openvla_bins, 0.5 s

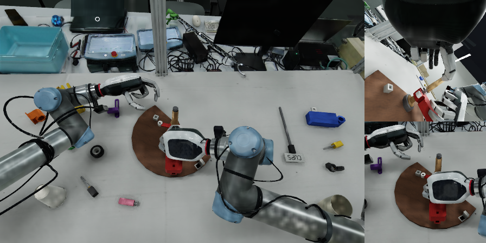R -28 76 813, -8 13 99, -100 -4 -7, 63, tips -29 98 197, -28 176 197, -52 159 185, -19 106 114, -62 116 85. L -127 -81 782, 70 49 -52, -68 69 -27, 61, tips -66 -92 182, -64 -172 185, -84 -159 173, -37 -102 119, -79 -117 77. Camera 844, 5 -50 -86

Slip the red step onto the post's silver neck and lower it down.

128 129 131 128 129 130 41 128 128 128 128 128 128 128 128 128 128 128 128 128 128 128 128 128 128 128 128 128 145 128 128 128 128 128 128 128 128 128 128 128 128 128 128 128
